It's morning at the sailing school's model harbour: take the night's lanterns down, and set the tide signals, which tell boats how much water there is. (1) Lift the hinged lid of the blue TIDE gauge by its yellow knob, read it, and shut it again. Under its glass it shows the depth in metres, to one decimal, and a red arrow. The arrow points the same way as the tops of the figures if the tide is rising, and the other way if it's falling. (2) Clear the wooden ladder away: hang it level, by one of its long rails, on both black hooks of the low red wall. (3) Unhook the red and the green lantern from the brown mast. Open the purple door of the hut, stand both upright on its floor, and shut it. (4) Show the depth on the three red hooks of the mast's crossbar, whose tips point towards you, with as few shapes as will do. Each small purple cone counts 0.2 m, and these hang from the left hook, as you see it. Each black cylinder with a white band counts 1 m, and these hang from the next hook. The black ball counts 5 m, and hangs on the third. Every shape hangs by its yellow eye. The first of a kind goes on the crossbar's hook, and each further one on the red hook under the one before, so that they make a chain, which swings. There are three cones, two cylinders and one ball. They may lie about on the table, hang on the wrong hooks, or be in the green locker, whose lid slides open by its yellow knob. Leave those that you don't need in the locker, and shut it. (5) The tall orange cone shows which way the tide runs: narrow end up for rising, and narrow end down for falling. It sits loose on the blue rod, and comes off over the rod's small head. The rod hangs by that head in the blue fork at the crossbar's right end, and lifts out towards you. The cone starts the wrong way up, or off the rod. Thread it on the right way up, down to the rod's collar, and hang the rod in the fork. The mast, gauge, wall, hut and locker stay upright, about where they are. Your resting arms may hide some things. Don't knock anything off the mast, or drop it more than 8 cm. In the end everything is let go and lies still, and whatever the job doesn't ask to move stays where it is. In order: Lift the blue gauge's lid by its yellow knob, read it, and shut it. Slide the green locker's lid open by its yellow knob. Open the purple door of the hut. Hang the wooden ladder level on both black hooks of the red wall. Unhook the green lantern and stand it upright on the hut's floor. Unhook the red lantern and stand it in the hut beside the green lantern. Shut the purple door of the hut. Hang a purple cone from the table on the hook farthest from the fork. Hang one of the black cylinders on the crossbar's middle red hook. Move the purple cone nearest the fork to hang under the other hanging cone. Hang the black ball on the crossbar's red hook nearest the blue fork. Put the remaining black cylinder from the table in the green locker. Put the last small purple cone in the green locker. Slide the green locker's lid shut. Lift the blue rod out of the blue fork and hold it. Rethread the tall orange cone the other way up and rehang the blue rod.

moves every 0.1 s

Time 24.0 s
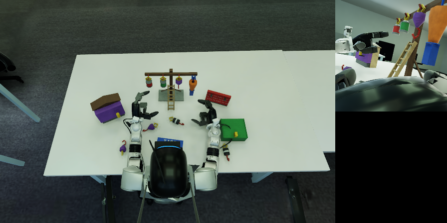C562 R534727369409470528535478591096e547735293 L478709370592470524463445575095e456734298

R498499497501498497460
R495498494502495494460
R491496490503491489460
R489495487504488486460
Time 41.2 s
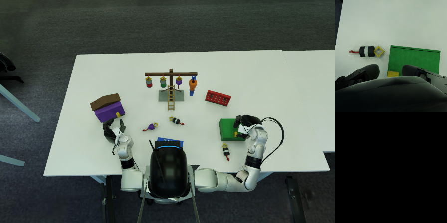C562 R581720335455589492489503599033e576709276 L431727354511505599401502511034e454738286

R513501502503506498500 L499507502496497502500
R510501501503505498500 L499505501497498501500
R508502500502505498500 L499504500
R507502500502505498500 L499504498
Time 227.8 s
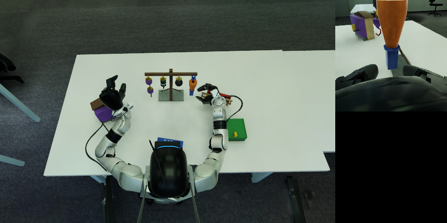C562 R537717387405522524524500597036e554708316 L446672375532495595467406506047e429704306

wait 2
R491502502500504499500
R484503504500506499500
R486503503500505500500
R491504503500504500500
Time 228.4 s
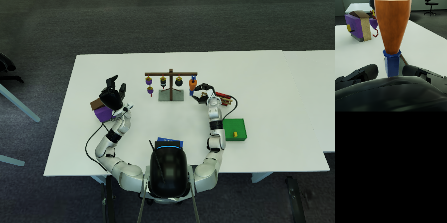C562 R532717388407523528529499596036e552710316 L446672375532495595467406506047e429704306

R492505503
R491504503
R494503502
R495503502
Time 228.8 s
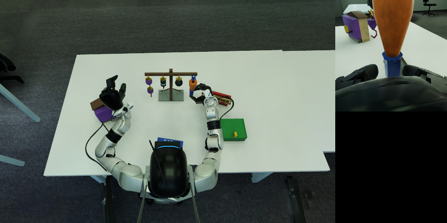C562 R529718389407522529530500595036e550710317 L446672375532495595467406506047e429704306

R497502502500500499473
R499501501500500499473
R501501501500500499482
R500501500500500499492
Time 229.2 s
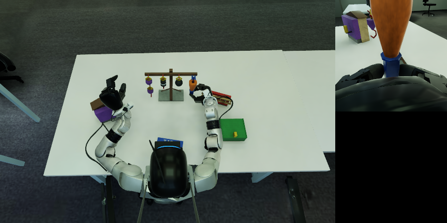C562 R529719390407522529530500595019e550710317 L446672375532495595467406506047e429704306

R500501500500500499492
R500501500500500499492
R500496500
R501490500
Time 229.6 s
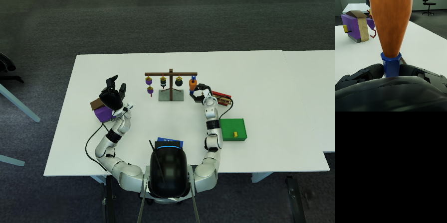C562 R529718390407523529530500595019e549710317 L446672375532495595467406506047e429704306

R501491499
R502494499
R502498500
R502499500
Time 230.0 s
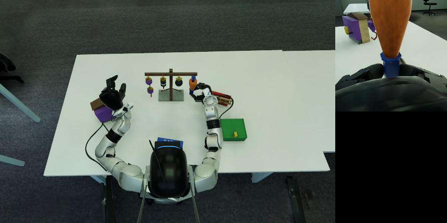C562 R529717389407523529530500596019e550709317 L446672375532495595467406506047e429704306

R502499500
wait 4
R500498499 L501501499500503498506
R500497498 L503503499499507496506
R500497495 L506505498498513494500
R500498491 L508505498498517493500
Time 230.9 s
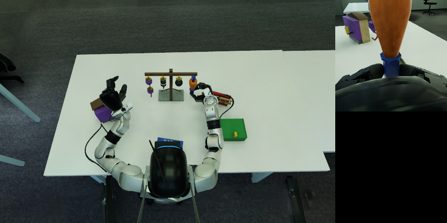C562 R529716389407524529530499596019e550709317 L447673375538496593464407510047e428705305

R500499485 L509506497497520492500
R500499481 L510506496497521491500
R497496482503503499490 L509507496497521490500
R496494485505506497490 L510507496498522490500
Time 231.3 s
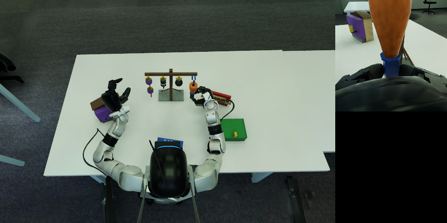C562 R529715383408525531531497595019e553714313 L450677374561494579459412525047e426707301

R493491485508509495490 L510507495498522491500
R490490483510511493490 L511508495498522491500
R489489483513513491490 L511509495498522491500
R488488485514515490490 L511510495498522490500
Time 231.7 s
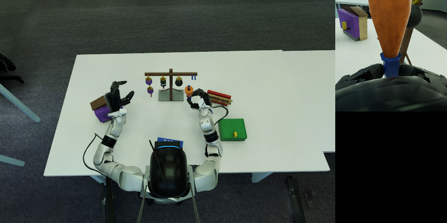C562 R524711377415527545541482589019e550720311 L454681372578490561459418539047e426710299

R488490488514516489490 L510511495498522490500
R486492490514515488490 L511511495498522490500
R486495492513514486490 L511512494498522490500
R485496494513514486490 L511512494498521489500
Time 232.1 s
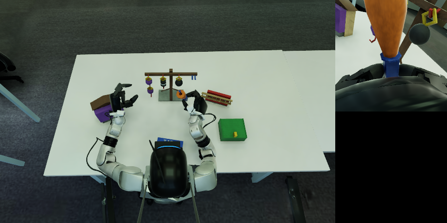C562 R519707373428528563551461577019e543723311 L459686370590482539462423552047e429714300

R484497496513513485490 L511513494499521489500
R483496496514511484490 L512514495499521489500
R483496496515510484490 L513514495499521489500
R482497496515509484490 L514513495499521489500
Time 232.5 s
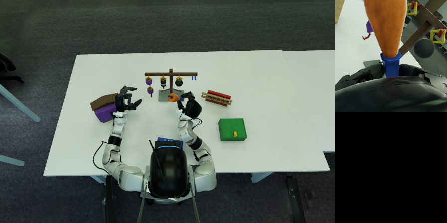C562 R513705372441528576551440561019e537725311 L463691369594471516467429563047e433718302

R482497496516509485490 L515512494500521488500
R482498496516509486490 L515511494500521488500
R482499496517509488490 L516509493500521488500
R483500496516509489490 L517508493500521489500
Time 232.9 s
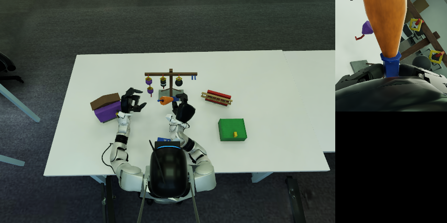C562 R507703371454519586546422542019e532726310 L469695367590458493474434570047e440721305

R486501496514508492490 L519507492500521489500
R488501497511506494490 L520506492500520490500
R493502498507504496490 L513502494500514493500
R496502499503502498490 L511500495500512494500
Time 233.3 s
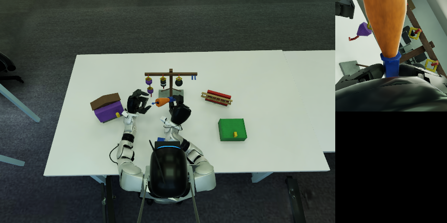C562 R504702370460511591543414529019e529727309 L474698365582449476482437575047e446723308

R497503498 L512498495500511495500
R497503498 L513498495500511495500
R498503498 L512498495500510496500
R498503498 L509498497500507497500
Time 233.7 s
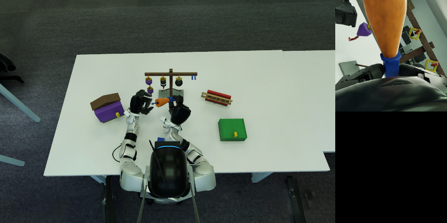C562 R504703370461510591543414528019e529727308 L477698363577445468487437577047e449723309

R498503499 L509498497500507497500
R499502500 L509498496500507497500
L511497496500508496500
L509497496500507497500
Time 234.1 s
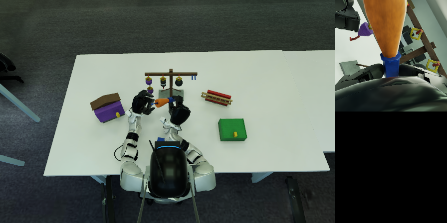C562 R503703370461510591543414528018e528728308 L479698362573443464490438578047e451723310

L507497498500505498500
L505498498500503499500
L504498499
L504498498
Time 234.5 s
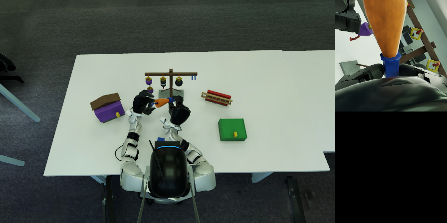C562 R503703370461511591543414528018e528728308 L479697362572442463491438578047e451723310

L504498498
L504498499
L503498499
L502499499
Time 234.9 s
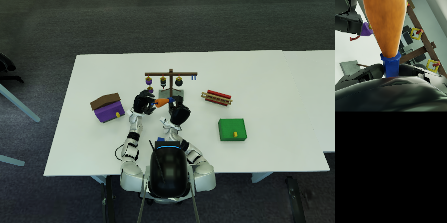C562 R503703370461511591543414528018e528728308 L480697362571442461492438578047e451723310

hold
hold
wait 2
L503499498497497495506
L506498495494494491506
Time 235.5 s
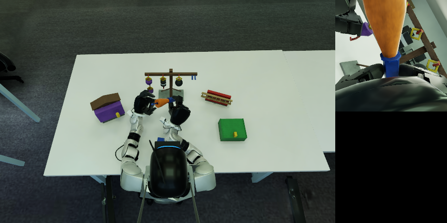C562 R503703370461511591543414528018e528728308 L480697362570438465487441579047e451724309

L509496492492493489505
L512494490493493489505
L512491492496496493505
L512489493499498498505
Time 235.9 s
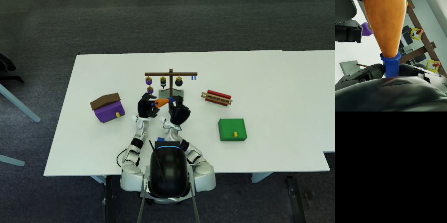C562 R503703370461511591543414528018e528728308 L484695359563427475474450582048e452728304

L509491496500500501505
L508494496501500501505
L504498498500500501476
L502499499501500501476
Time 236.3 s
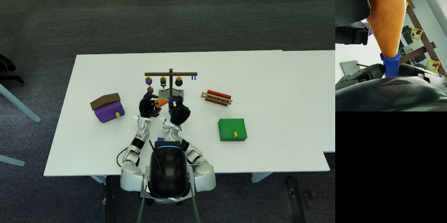C562 R503703370461511591543414528018e528728308 L486693359563427475474450582042e452728304

L502500499501500502483
L501501500501499502490
L501501500500499502491
L501501500500500501491
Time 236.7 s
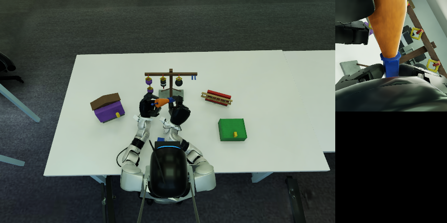C562 R503703370461511591543414528018e528728308 L486693358564427475474449582038e451728304

L497497497499500502490
L493493494
L490489491498501502490
L490488491498501502490
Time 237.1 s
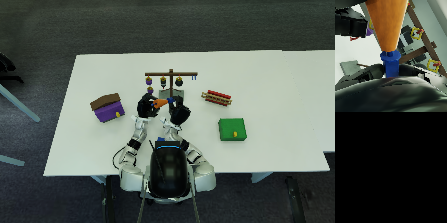C562 R503703370461511591543414528018e528728308 L484691356567430476477449583038e448728303

L492491494
L495495498
L497498500
L497499500
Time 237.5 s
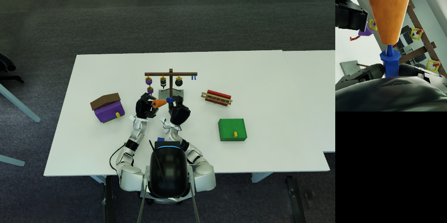C562 R503703370461511591543414528018e528728308 L483689355567430476478450584038e445728302

L497499500
L497499500
L497499501
L498499500
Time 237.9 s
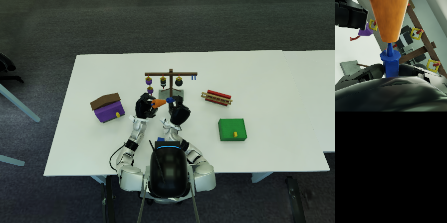C562 R503703370461511591543414528018e528728308 L482689355567429476477450584038e445728302

hold
hold
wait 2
L498499499501499500490
L496497498502497500490
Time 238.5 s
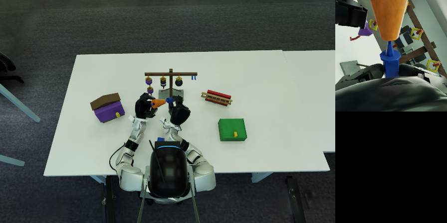C562 R503703370461511591543414528018e528728308 L482689355567429477476450583038e445728301

L494496496
L494495495
L495495495
L495495496
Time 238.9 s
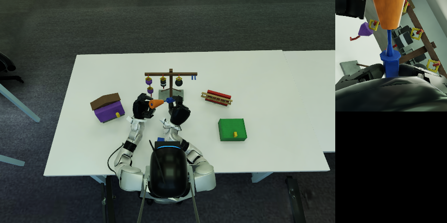C562 R503703370461511591543414528018e528728308 L480687354567430477475448582038e443728300

L497497497
L499499499
hold
hold
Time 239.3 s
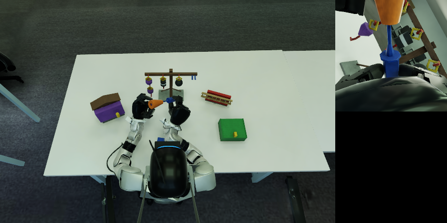C562 R503703370461511591543414528018e528728308 L479687353567430476475448582038e442727300

hold
L495497497
L490494493
L487491491
L487490490
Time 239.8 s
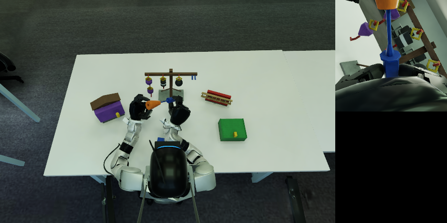C562 R503703370461511591543414528018e528728308 L476685351568430477475448582038e439727298

L487490490500501499490
L486490490
L486490490
L486490491
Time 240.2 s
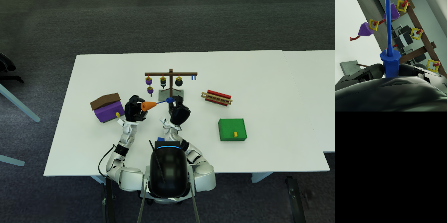C562 R503703370461511591543414528018e528728308 L471682348567430476475449582038e435725295

L491493494
L492494495
L491494495
L490494494500500499490
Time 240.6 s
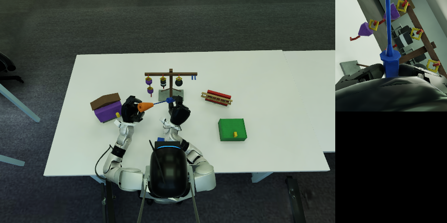C562 R503703370461511591543414528018e528728308 L469680346567429476475449582038e432724293

L493496496
L494496497
L494496497
L493496496
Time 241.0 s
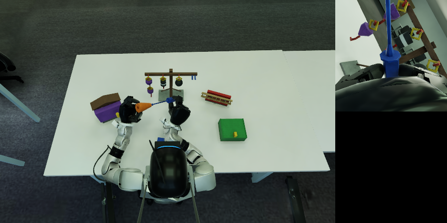C562 R503703370461511591543414528018e528728308 L467679344566429476475449582038e431723291

L493496495
L494497496
L496498498
L498499499
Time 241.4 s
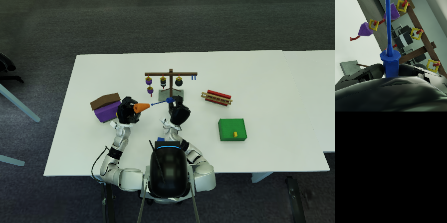C562 R503703370461511591543414528018e528728308 L465678343566429476475449582038e430723290

hold
hold
hold
hold
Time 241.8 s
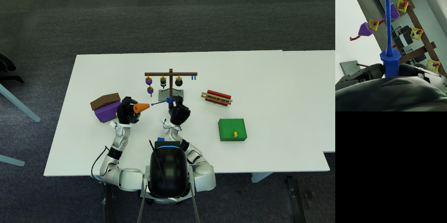C562 R503703370461511591543414528018e528728308 L465678343566429476475449582038e430723290

hold
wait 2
R501503499498497502490
R501505499495495504490
R502510497491491507490
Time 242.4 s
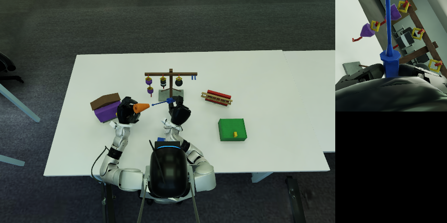C562 R503704370457512589544416533018e530728307 L465678343566429476475449582038e430723290

R503514497488490509490
R503517494486489511490 L506498502502498503490
R501518492485488512490 L513497503504495505490
R501519490484488513490 L521496503506491510490
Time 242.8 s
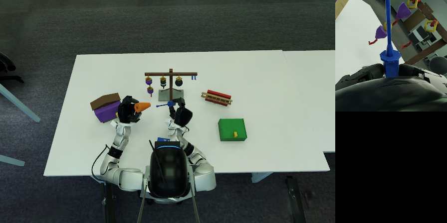C562 R504710367443520580548429552018e533731305 L467677344569432476474446580038e430722292

R501519490484489513490 L525498503506489512490
R501519489483489512490 L527498501508488515490
R500519488483489512490 L527498500508487517490
R501519487483488512490 L525500500508486518490
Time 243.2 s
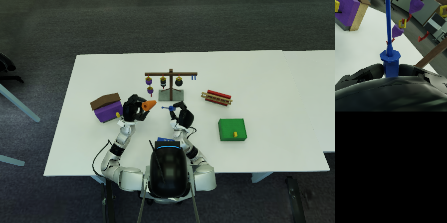C562 R504716364430526566548449571018e535733302 L476676344583447482474435571038e431720295

R501520487482488512490 L523500499509486517490
R501519487483488511490 L521501499509486516490
R501519487483488511490 L519501499510486517490
R501519487483489512490 L517502500510486517490
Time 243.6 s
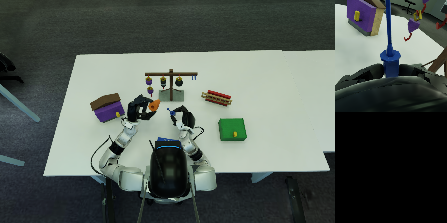C562 R505723359418528550542471586018e538734299 L483676344594467492478423560038e429717297

R501518487482489512490 L515501501510486516490
R501516487483490512490 L513501501511486515490
R501515487483490511490 L512502501511486515490
R500513488486492510490 L510502501512486515490
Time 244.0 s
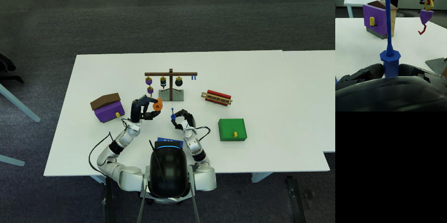C562 R505727355410524535534494594018e539735297 L487676345599485505485413547038e428714299

R500511490488494508490 L509501501512486515490
R499507493493497505490 L508501502513486515490
R499504496496499503490 L508501503514486514490
R499503497 L507501504515487514490
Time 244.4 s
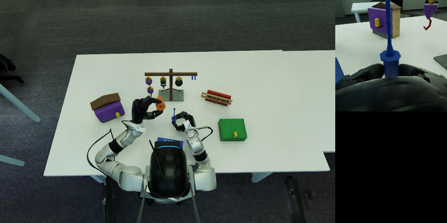C562 R505729354407522531532502595018e540735297 L490677345598502519495405532038e428710301

R499502498 L506501504515487513490
R499502498e505499500 L505500504516487513490
R499502498e505499500 L505500504517488512490
R499502498 L505499505518488512490
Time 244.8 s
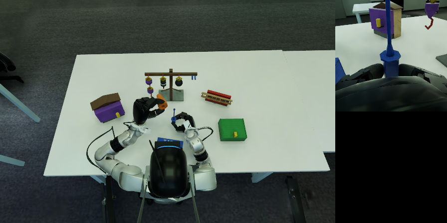C562 R505730353407522530531504595018e541735297 L492677346594512533508401514038e428707303

L505500505518489512490
L504500506518489512490
L503500507519489512490
L504500506520489511490e505499506
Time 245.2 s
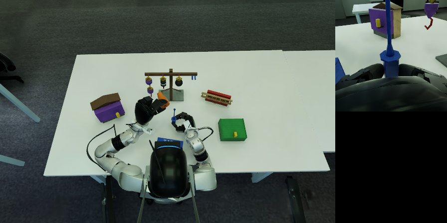C562 R505730353407522530531504595018e541735296 L494677347588517544520402498038e428705305

L504500506520490511490e505500506
L504500506520491511490
L505500506520492511490
L506501506521493511490
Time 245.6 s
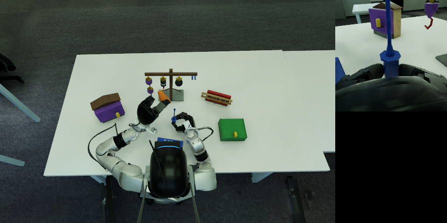C562 R505730353407522530531504595018e541735296 L496677349580517558536410477038e430704307

L506502505521493510490
L506503505521494511490
L507503504521495511490
L507504504521496511490
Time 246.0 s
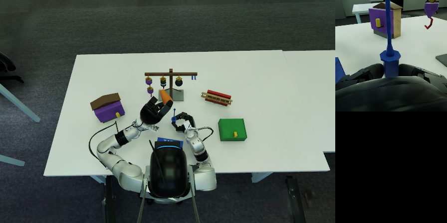C562 R505730353407522530531504595018e541735296 L498678350574512566549423459038e431703309

L507505504521496511490
L507506504521497511490
L508507504521497512490
Re505498502 L508509504521498513490
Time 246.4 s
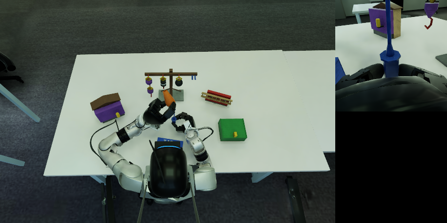C562 R505730353407522530531504595018e541735296 L500680351571507570559439447038e432702311

Re506498502 L507509503521498513490
R498499500 L506511503520499514490
R498497500 L506511503519499514490
L506512504519500515490
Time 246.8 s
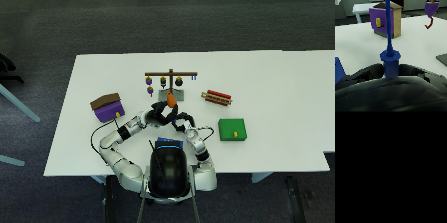C562 R505730353407522530531504595018e542734297 L502685352569502572569467435038e434700312

L505512504517500514490
L504509504512500510490
L503507503509500508490
L502506503509501508490
